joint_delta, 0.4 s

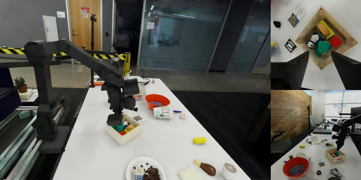R joints -3 93 63 -49 -14 8, 320 27 102, 20 23 -95, -14 -95 -26, 50. Camera 276 -506 499, 18 89 -41, 98 -15 11

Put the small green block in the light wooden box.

R611342462503687520536
